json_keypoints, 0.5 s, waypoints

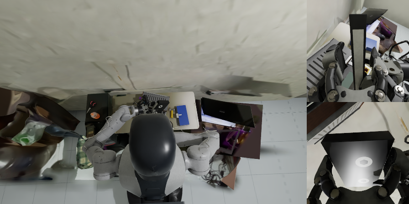R 353 -34 129, 92 29 -25, -11 83 55, 109. L 378 -38 213, 23 -94 -25, -92 -30 25, 49. Camera 70 -22 1280, 31 0 -95, -5 -100 -2
{"right": {"points": [241.8, -69.3, 158.8, 359.7, -87.6, 93.0, 345.4, 19.0, 164.2]}, "left": {"points": [349.5, 74.5, 243.5, 345.6, -48.4, 221.5, 409.5, -27.8, 204.4]}}

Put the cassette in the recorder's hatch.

{"right": {"points": [241.9, -69.5, 158.6, 357.6, -71.4, 103.7, 347.7, 2.5, 153.0]}, "left": {"points": [351.6, 65.6, 241.2, 367.0, -51.1, 214.1, 392.3, -42.9, 207.3]}}
